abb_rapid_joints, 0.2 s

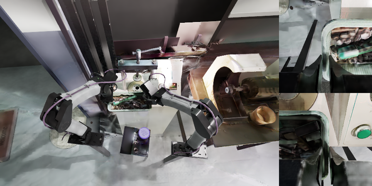R joints 49 97 62 -30 20 37, 267 -55 58, 52 9 -85, 14 -99 -2, 12. L joints -24 83 52 -47 -8 -32, 228 211 57, 24 4 -97, 14 -99 0, 12. Camera -165 -10 936, 48 3 -88, 11 -99 2
T_ROB_R: MoveAbsJ [49.5,97.2,62.4,-29.5,20.3,37.3], vmax, fine, tool0;
T_ROB_R: g_MoveTo 11.7;
T_ROB_L: MoveAbsJ [-24.3,82.8,51.8,-47.1,-7.5,-31.5], vmax, fine, tool0;
T_ROB_L: g_MoveTo 11.9;

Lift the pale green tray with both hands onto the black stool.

T_ROB_R: MoveAbsJ [49.5,94.8,67.8,-37.0,20.5,37.1], vmax, fine, tool0;
T_ROB_R: g_MoveTo 0.0;
T_ROB_L: MoveAbsJ [-24.1,81.0,58.3,-55.0,-7.2,-31.3], vmax, fine, tool0;
T_ROB_L: g_MoveTo 0.5;
